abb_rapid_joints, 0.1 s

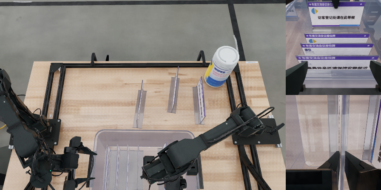R joints 28 121 115 -80 1 -63, -185 -76 158, 0 5 -100, 1 100 5, 4. L joints -58 68 39 -16 -47 -37, -180 195 188, 0 -87 -49, -100 0 0, 79. Camera -312 16 1037, 44 0 -90, -1 -100 0
T_ROB_R: MoveAbsJ [28.0,121.4,115.1,-79.6,1.3,-62.7], vmax, fine, tool0;
T_ROB_R: g_MoveTo 4.0;
T_ROB_L: MoveAbsJ [-57.8,68.0,38.8,-16.2,-47.3,-36.8], vmax, fine, tool0;
T_ROB_L: g_MoveTo 79.1;

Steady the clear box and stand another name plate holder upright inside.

T_ROB_R: MoveAbsJ [27.7,124.0,115.0,-78.5,1.0,-62.9], vmax, fine, tool0;
T_ROB_R: g_MoveTo 0.0;
T_ROB_L: MoveAbsJ [-57.3,68.6,40.0,-18.9,-46.0,-36.9], vmax, fine, tool0;
T_ROB_L: g_MoveTo 79.6;
